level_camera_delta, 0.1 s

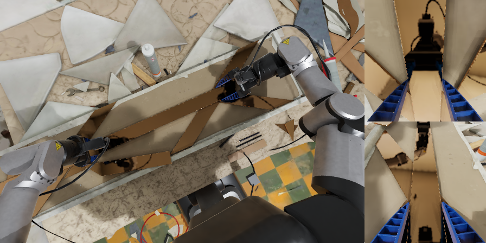R 182 710 206, -74 59 -32, -40 0 92, 60. L -399 710 -54, 0 100 -1, 40 -1 -92, 60. Camera 795, 0 100 10, 100 0 0

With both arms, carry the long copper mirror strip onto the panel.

R500501500500500500517 L500500500500500500516
